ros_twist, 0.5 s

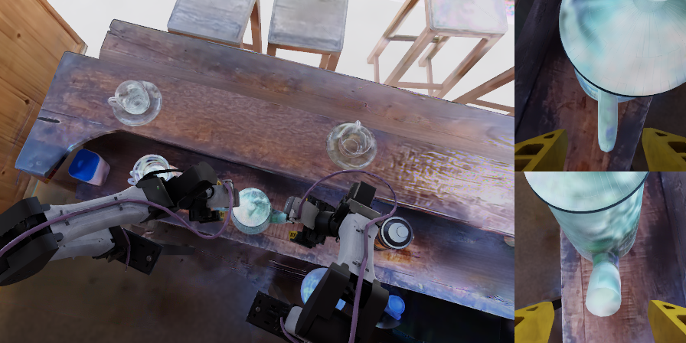R 242 -158 181, -9 60 -79, 100 8 -5, 66. L 204 48 182, 24 -43 -87, -87 -49 0, 54. Camera 117 -99 1121, 21 9 -97, 40 -91 0

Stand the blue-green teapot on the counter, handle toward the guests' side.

right_twist: {linear: {x: -0.015, y: 0.030, z: -0.039}, angular: {x: 0.00, y: 0.03, z: 0.02}}
right_gripper: {position: 0.066}
left_twist: {linear: {x: 0.001, y: -0.013, z: -0.043}, angular: {x: 0.03, y: 0.03, z: -0.02}}
left_gripper: {position: 0.053}
